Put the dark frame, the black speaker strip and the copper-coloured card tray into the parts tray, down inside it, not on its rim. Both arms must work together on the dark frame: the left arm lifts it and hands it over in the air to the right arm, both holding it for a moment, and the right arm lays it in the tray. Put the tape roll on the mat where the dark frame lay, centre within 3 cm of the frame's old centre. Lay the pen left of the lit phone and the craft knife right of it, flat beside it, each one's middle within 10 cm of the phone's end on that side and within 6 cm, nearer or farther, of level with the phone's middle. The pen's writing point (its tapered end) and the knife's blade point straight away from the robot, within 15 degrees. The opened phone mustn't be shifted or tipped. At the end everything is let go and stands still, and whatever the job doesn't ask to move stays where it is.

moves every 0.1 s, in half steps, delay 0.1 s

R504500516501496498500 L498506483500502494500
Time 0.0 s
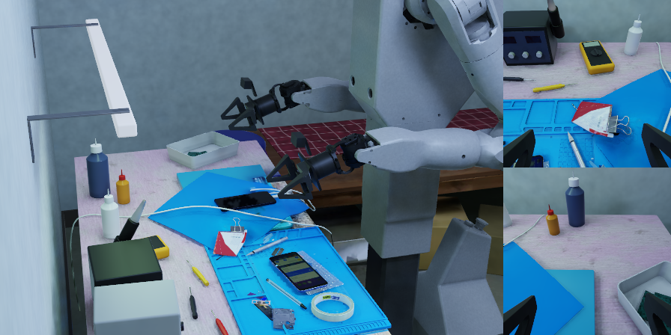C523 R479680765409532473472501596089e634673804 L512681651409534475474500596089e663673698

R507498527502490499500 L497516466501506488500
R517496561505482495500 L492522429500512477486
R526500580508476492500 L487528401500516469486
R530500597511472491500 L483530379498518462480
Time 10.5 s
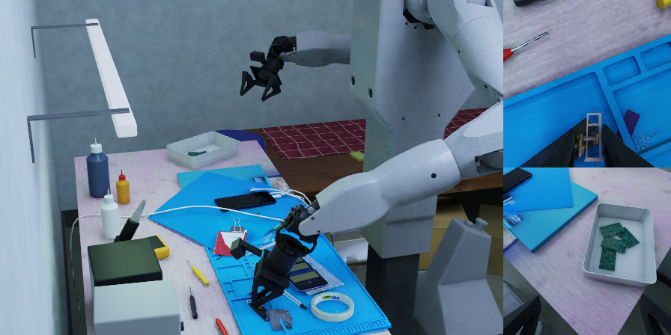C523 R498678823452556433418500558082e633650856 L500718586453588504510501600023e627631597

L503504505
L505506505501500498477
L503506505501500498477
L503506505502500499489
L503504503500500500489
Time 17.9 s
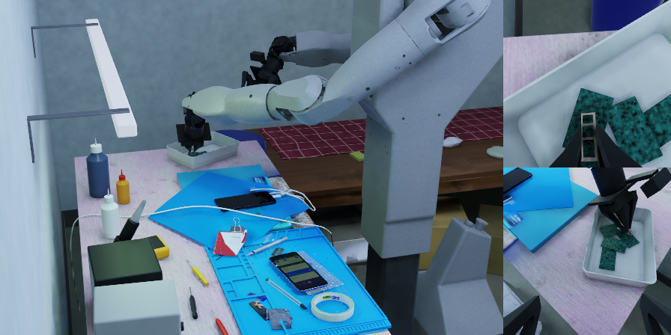C523 R498678823452556433418500558082e633650856 L451715797488583555598500521017e540645701

hold
hold
hold
L501484496
L502466494
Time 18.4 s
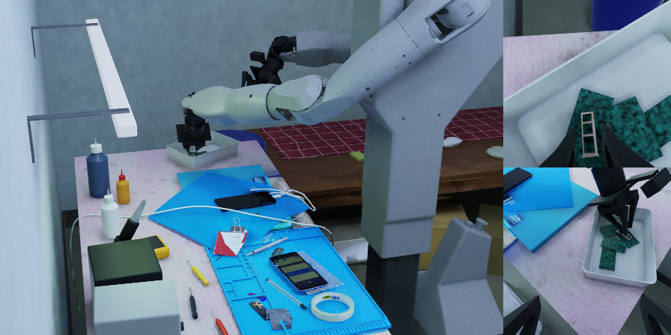C523 R498678823452556433418500558082e633650856 L451714798488583555598500521023e540645700

L505432483
L504412462
L509422420495508503500
L521448385490518506500
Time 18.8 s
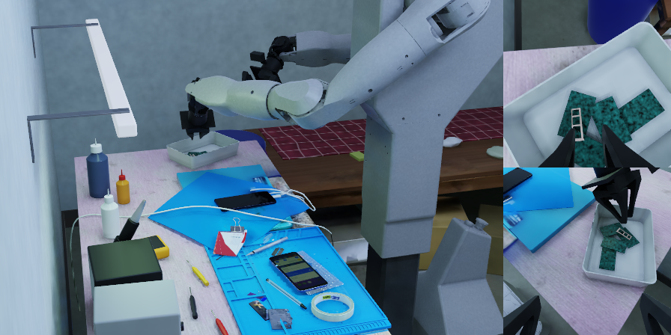C523 R498678823452556433418500558082e633650856 L455701796489583555598500518023e540645691

L533482358486522505500
L534500344484522504500e507478353
L541504341484524506500e513472354
L544502340484526506500e520470358
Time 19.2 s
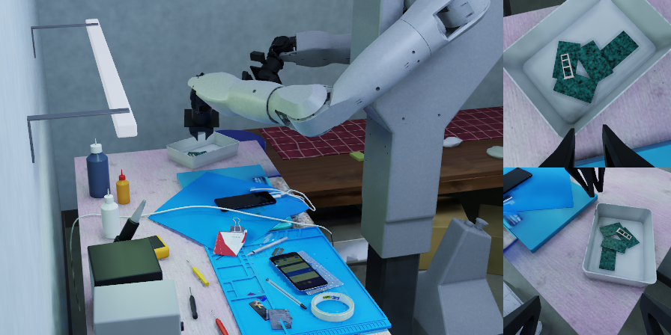C523 R498678823452556433418500558082e633650856 L462698774495586550600503504023e539642669

L542494339486528507500e525464364
L542496337484528506500e530462367
L545500336484526506500e537460373
L545500340484526506500e543458379
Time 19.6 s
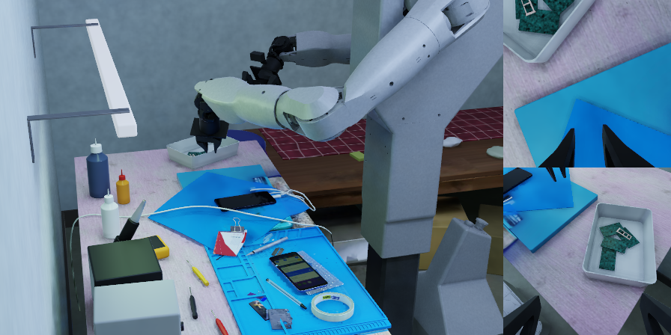C523 R498678823452556433418500558082e633650856 L471698749500590543599506486023e543636646

L544500344486526507500e547458386
L541498348486524507500e549458395
L541498349486522505500
L540498353486522505500
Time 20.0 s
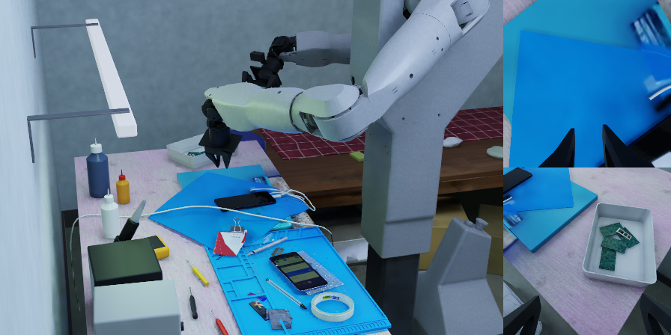C523 R498678823452556433418500558082e633650856 L480698722504594534594508467023e552629627

L540496360486522505500
L541496364486522505500
L541496366486522505500e568472432
L541498364486524505500e576478436
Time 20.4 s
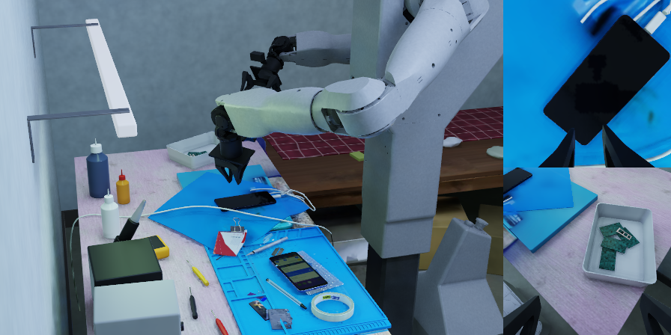C523 R498678823452556433418500558082e633650856 L489699696506597524586507450023e563621611

L543502366486524505500
L551512365485524502500
L549516366487522503500
L542514368488518505500e582484456
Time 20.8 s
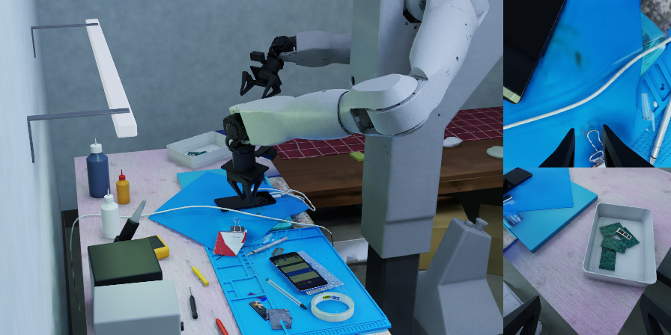C523 R498678823452556433418500558082e633650856 L498701671507599514575503434023e576617600

L531518384490516506500e573494466
L537530402491516502500
L536544437494510498500
L520540464496504499500
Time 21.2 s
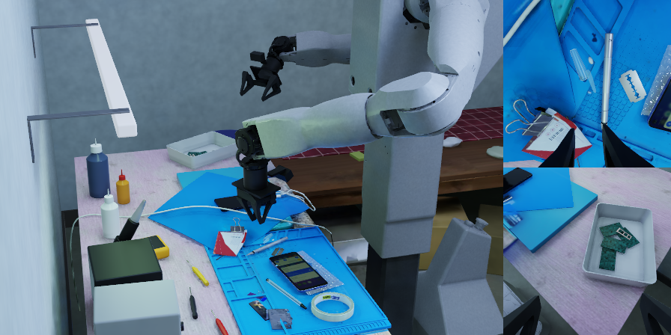C523 R498678823452556433418500558082e633650856 L504704650505600505566501425023e588614594

L507534483
L502532492
L502522499e507518506
L503510503e507516504
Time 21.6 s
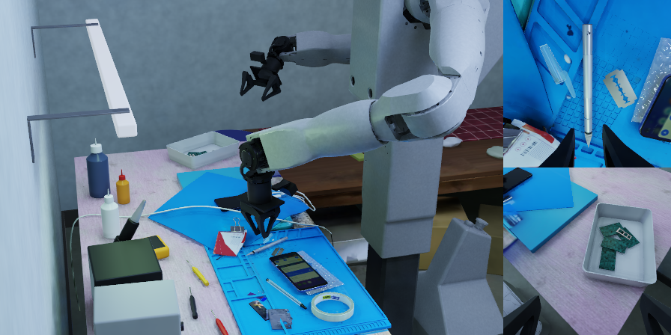C523 R498678823452556433418500558082e633650856 L506711646505600504566500425023e590615593

L501504502
hold
hold
hold
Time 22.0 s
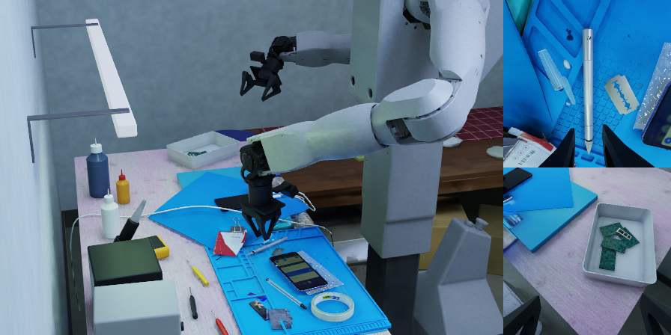C523 R498678823452556433418500558082e633650856 L506712646505600505566500424023e591617594

L497506497
L492514492
L492520492500498500500
L495522495
L498526499
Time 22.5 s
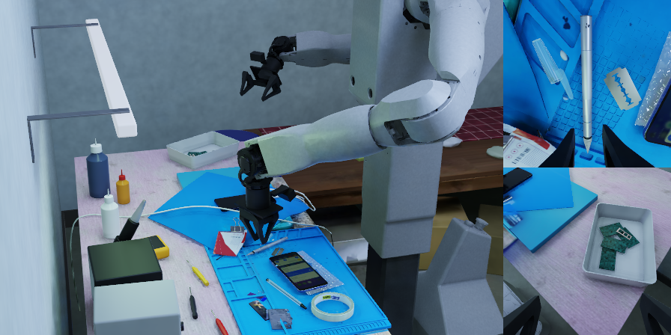C523 R498678823452556433418500558082e633650856 L504714645505600504566500425023e590618595

L502528501
L503528503
L503526503
L501516502
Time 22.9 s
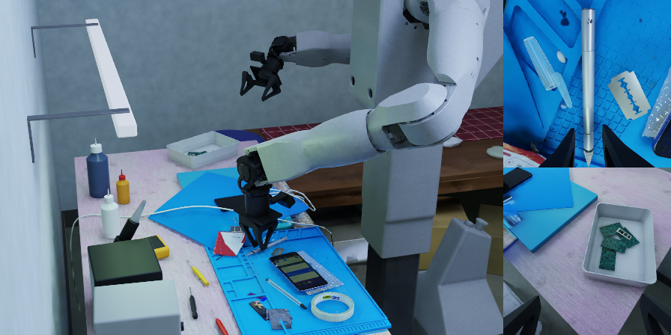C523 R498678823452556433418500558082e633650856 L504718644505600504566500425023e589620596

L502508501
L502502501502498501477
L502502501502498501477
L502502499500500500490
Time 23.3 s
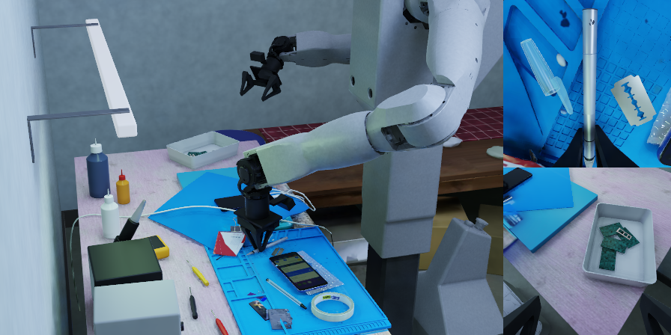C523 R498678823452556433418500558082e633650856 L504719645505600504566500425009e589620596

L502502501500500500493
L500482500500498500493
L500462500500500500493
L500450500
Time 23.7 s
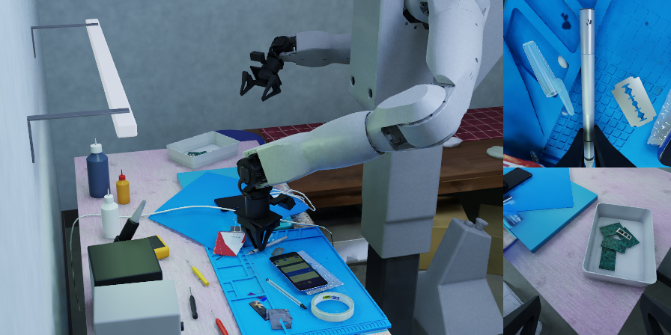C523 R498678823452556433418500558082e633650856 L505719646506600505566500425008e589620596

L493444494e515486490
L492462492e510494492
L499488498
L510506501
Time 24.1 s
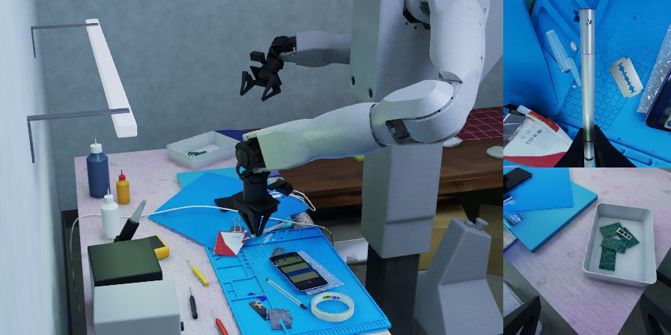C523 R498678823452556433418500558082e633650856 L503709645504600505566501425008e591618594

L508504502
hold
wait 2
L511496505500508500493
L522496510500516500493
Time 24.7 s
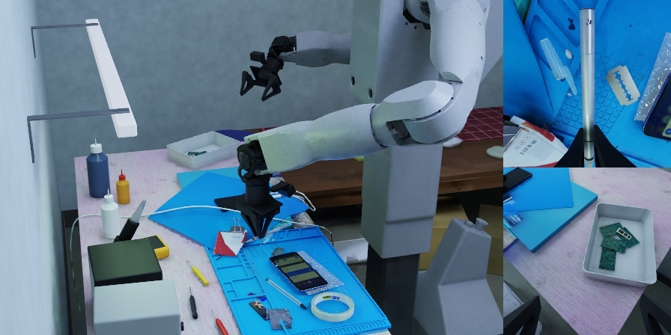C523 R498678823452556433418500558082e633650856 L505710645505600505565500424008e591618594

L543496518500532500493
L560498525500544500493
L561504529500546500493
L555508527500540500493
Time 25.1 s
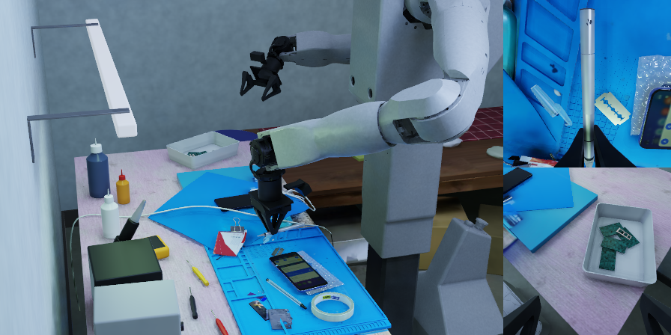C523 R498678823452556433418500558082e633650856 L514710650506600503545500411008e595617593

L535516518500526500493
L524524511500514500493
L510530503
L504534501e504524509
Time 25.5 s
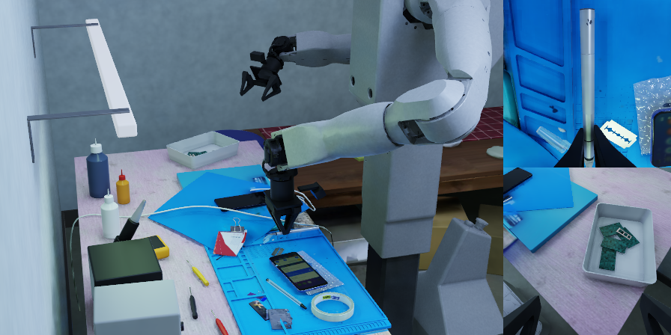C523 R498678823452556433418500558082e633650856 L520713653506600502530500405008e597617592

L502534501e503526511
L504534507
L504522507
L501510504
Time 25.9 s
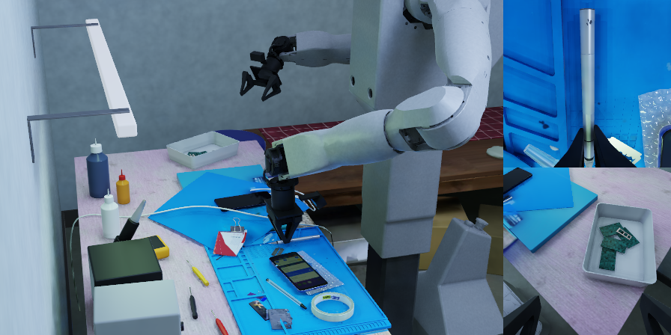C523 R498678823452556433418500558082e633650856 L520718652507600502530500405008e598620594

hold
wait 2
L499502502502500501517
L499502502502500501517
L500502500500500500514
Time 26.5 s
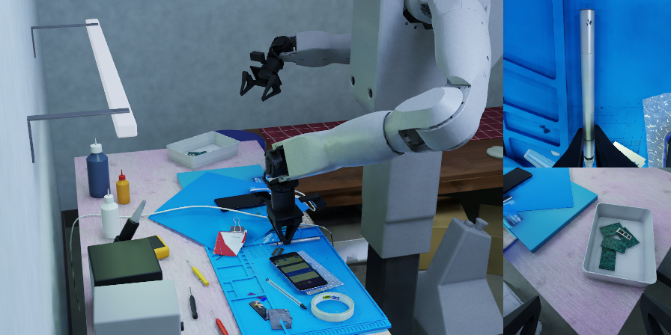C523 R498678823452556433418500558082e633650856 L520719653507600502530500404016e598621594

hold
L500480500
L499462502
L497432487500494500500
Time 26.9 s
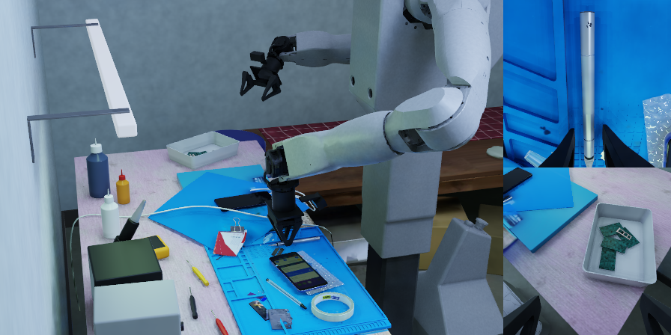C523 R498678823452556433418500558082e633650856 L521718653507600502529500404023e598620593

L491410464499488502500
L485432411497468503510
L487468372495448505510
L493494349493440502513
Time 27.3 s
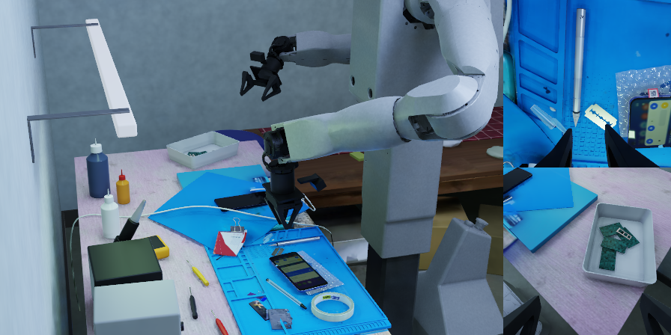C523 R498678823452556433418500558082e633650856 L519705645505600504542501409030e602613590

L503502352496440499509
L499500359498440501512e546484490
L495498360497442503509e539490492
L502504362498442501512
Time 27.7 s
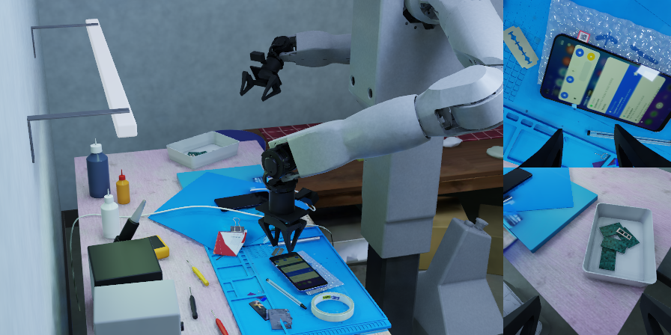C523 R498678823452556433418500558082e633650856 L516704617502600503576500434045e611608587

L509510361497442497508
L501502359496442499512
L492494361495442503509
L492498376497446503511
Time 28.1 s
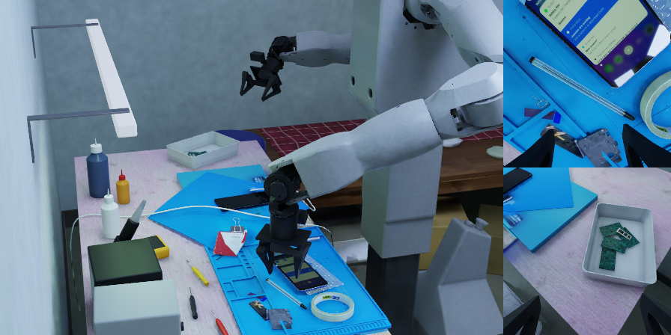C523 R498678823452556433418500558082e633650856 L516705590502600502595499470059e615607586

L497502389497450503507
L498514425498468501506
L496522455499482502500e490524508
L493532488502494501500e489528509
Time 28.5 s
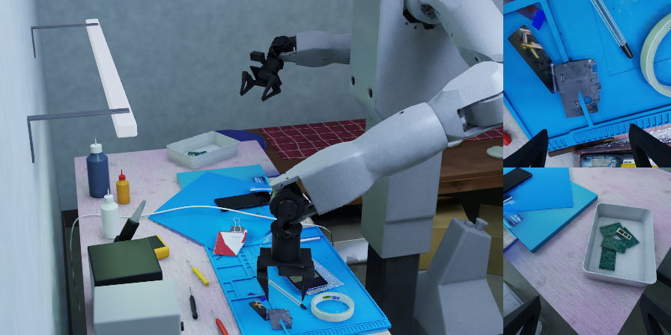C523 R498678823452556433418500558082e633650856 L516706569500600499600500499068e614607586

L499544504
L505532504
L501512502
hold
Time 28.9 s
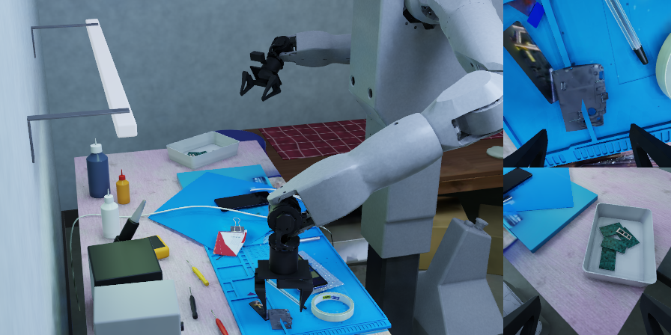C523 R498678823452556433418500558082e633650856 L516712569501600500600499500069e612612588

L499496498
L499496498
L499496496
L499496496
L499496498
hold
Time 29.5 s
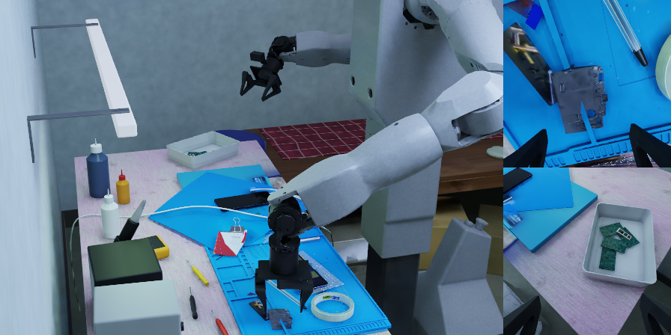C523 R498678823452556433418500558082e633650856 L516712569501600500600499500069e612612588

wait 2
L499506498500492500500
L497512495500486500500
L497516495500480500500
L494520500502480501500
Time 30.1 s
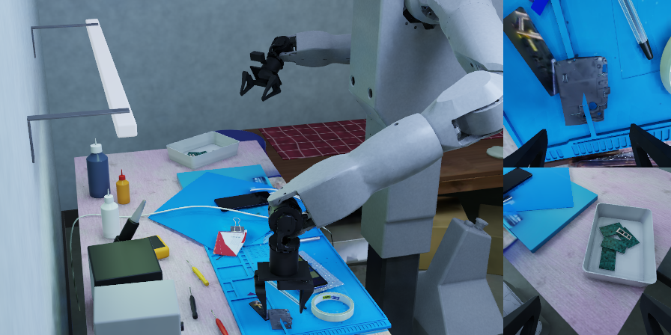C523 R498678823452556433418500558082e633650856 L515712567500600499600500507069e612612588

L496526507502488501500
L500530508
L502530507
L503530505
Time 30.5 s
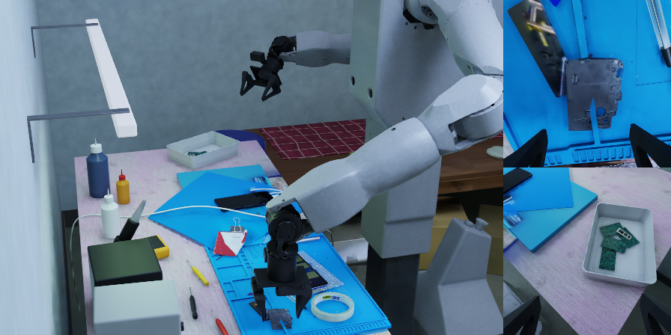C523 R498678823452556433418500558082e633650856 L514715566499600499599501514069e610614589

L502530507
L504530507
L504522507
L504514507
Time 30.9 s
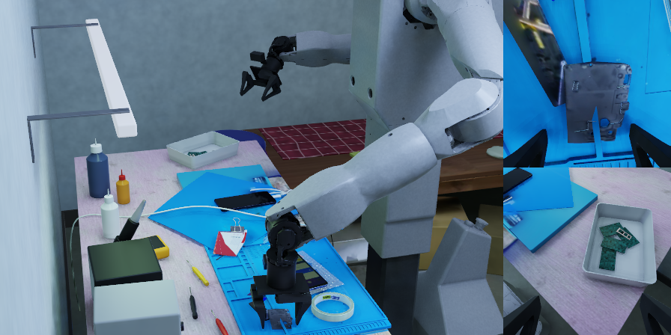C523 R498678823452556433418500558082e633650856 L514719566499600500599501515069e609616590

L503508505501502498460
L503508505501500498460
L501506504500500500460
L498504506502500501460
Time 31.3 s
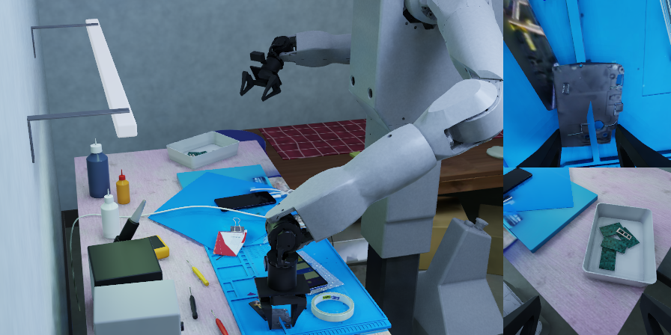C523 R498678823452556433418500558082e633650856 L515720566500600500599500515045e609616590

L498504506502500501460
L499504504500500500460
L499484504
L498466506
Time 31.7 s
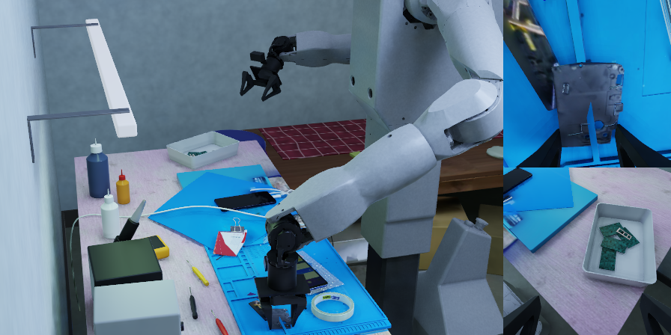C523 R498678823452556433418500558082e633650856 L514720566500600500599500515045e609616590

L499450502
L502444492
L500458485
L501476488
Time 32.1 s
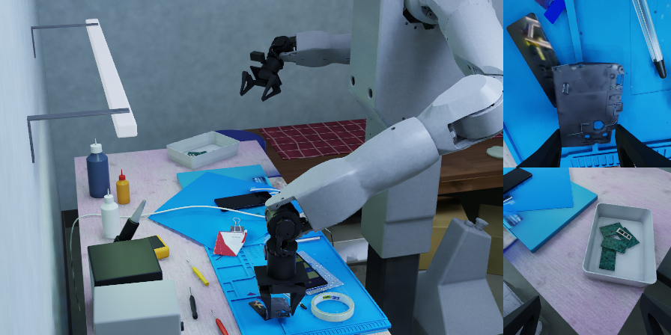C523 R498678823452556433418500558082e633650856 L514714568500600500599500514045e610613589

L504492495
L502494501
L502496501
L504496501
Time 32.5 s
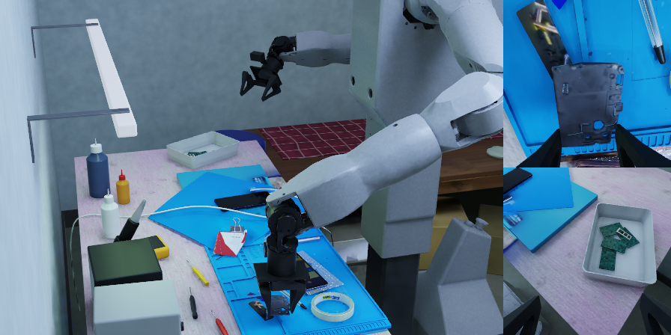C523 R498678823452556433418500558082e633650856 L514712567499600499599501514045e611612588

L502496499
hold
hold
hold
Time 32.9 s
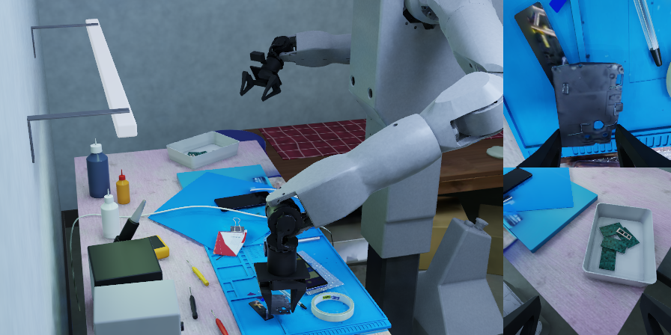C523 R498678823452556433418500558082e632650856 L514712567500600500599500514045e611612588

R500498484498498501500 L498490516506500502490
R500498469496494501500 L495482532512500501490
R501496442491490502500 L490464559524502504490
R500492423489486503500e485534465 L487452577529502506490
R498488400486482507500e478542459 L488446598536502506490
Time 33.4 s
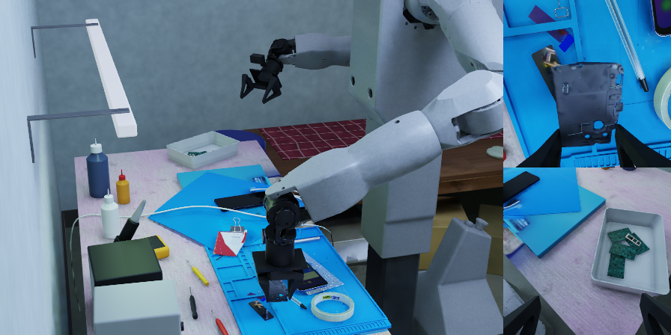C523 R499678816456554429416502554082e631652855 L512707577498599512599500515045e612611588

R496488387483484508500 L489448609540502505490
R499488382484482506500 L488460619542502505490
R496486387484482506500 L489470623540502505490
R493484388483480508500 L493478626541504503490
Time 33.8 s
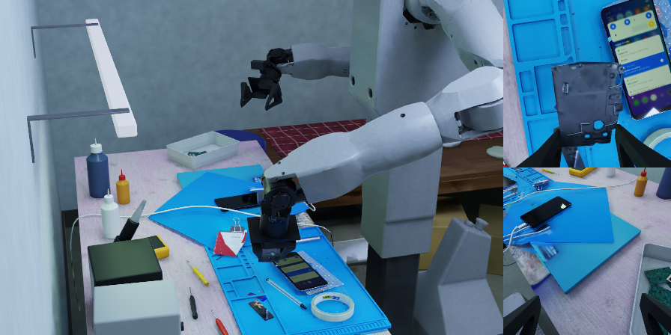C523 R500678793464544418410506542082e627659848 L509696599494591540599500514045e614610587

R494484386483480508500 L492482628543504503490e501536513
R496486387484482506500 L489486632542502505490e498544516
R496486387482482505500 L492492645546502504490
R495488389482482505500 L499500649545504502490
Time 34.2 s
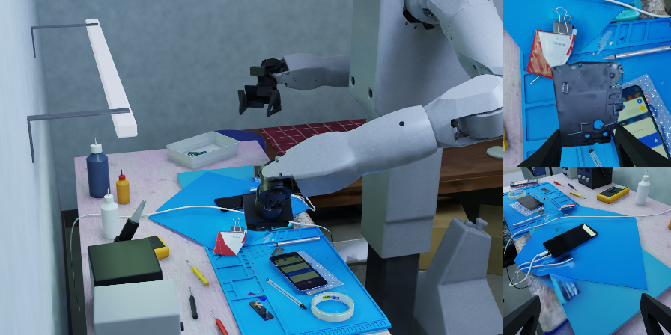C523 R500675770475533409404506528082e619665842 L506690623491576565599500514044e614615589

R493488388484482506500 L495498640543504503490
R496486387484482506500 L488486636542502505490
R496486387481480507500 L487484633542502507490
R494488386481482507500 L488484636542502507490e485570539
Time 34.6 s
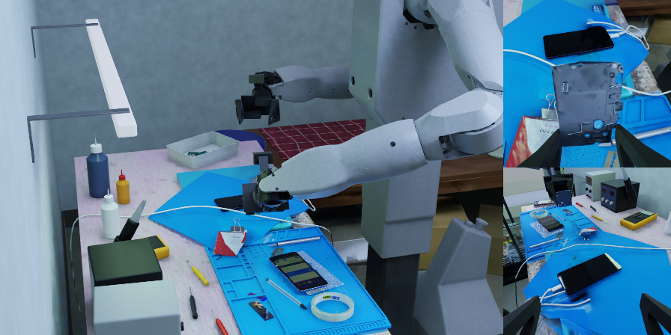C523 R500674747487521403401506514082e610672834 L504688650491552585599499512044e611624593

R491488388484482506500 L490486636544502506490e485578548
R494486386484482506500e439524444 L492488643546502504490
R493486388484482506500 L496494646545504504490
R493488403484484504500 L492490628538502504490
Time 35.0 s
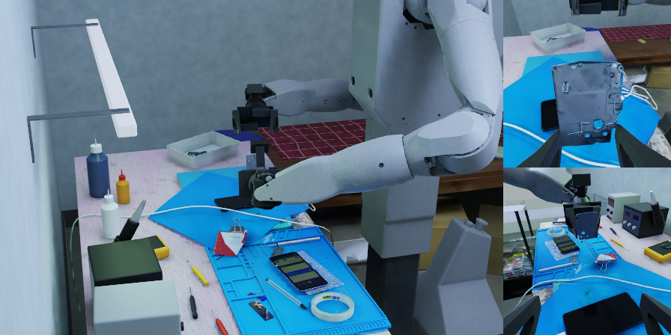C523 R501673724500510400400503500082e599677823 L502683676490524596599500510044e608637601

R492488415486486505500 L488488613536502504490
R494492438491490504500 L493492581526502503490e488554551
R495494457493494502500 L494496554518500501490e495542540
R496496482 L499500527508500500490
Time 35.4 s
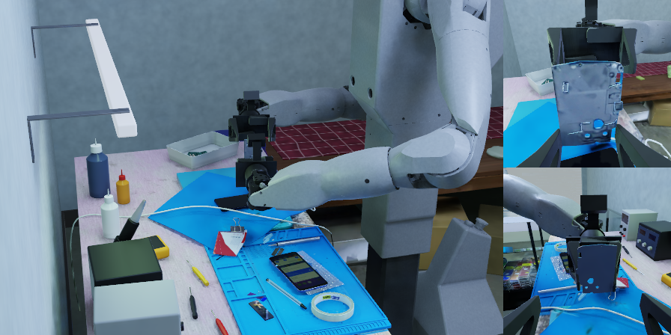C523 R500671708509502400400501491082e591680813 L500680696491502600600500509044e604648611

R499500496 L500504506
L499502496
L499502496
hold
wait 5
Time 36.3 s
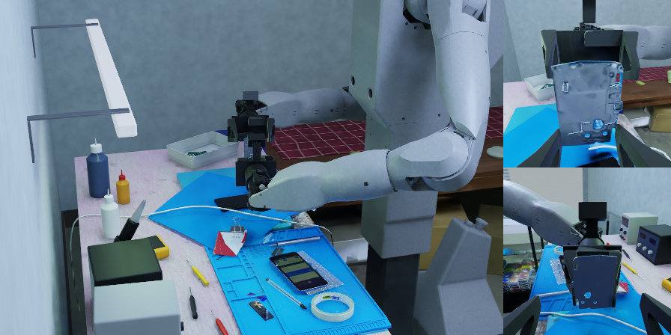C523 R500671707509500400400500491082e590680811 L500681698491500600600500509044e604650613

hold
R498498483
R496496468
R495494459
R493488459
R495492465
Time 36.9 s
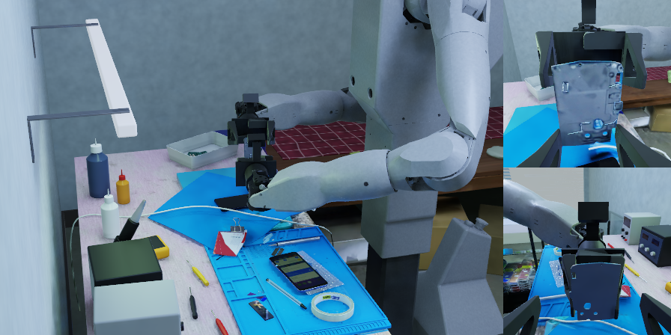C523 R500671702510501401401500490082e589681809 L500681698491500600600500509044e604650613

R496496470
R497498472
R499496473
R498496483500500500460
